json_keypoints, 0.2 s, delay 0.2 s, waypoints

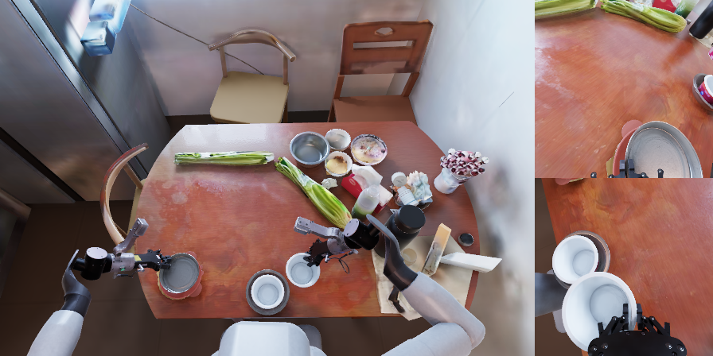R 366 -148 133, 4 52 -85, 92 -35 -17, 11. L 399 344 71, 23 -65 -72, -74 -60 31, 5. Camera 53 -20 1241, 49 -1 -87, -5 -100 -2
{"right": {"points": [361.6, -210.2, 235.5, 352.1, -142.5, 135.7, 380.3, -153.4, 130.4]}, "left": {"points": [371.8, 422.2, 158.2, 390.3, 336.7, 75.1, 408.5, 351.7, 67.5]}}

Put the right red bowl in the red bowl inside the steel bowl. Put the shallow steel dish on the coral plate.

{"right": {"points": [360.9, -210.3, 235.6, 356.2, -144.4, 134.9, 374.6, -151.5, 131.4]}, "left": {"points": [368.4, 423.7, 158.8, 387.7, 340.0, 74.4, 402.4, 352.0, 68.3]}}
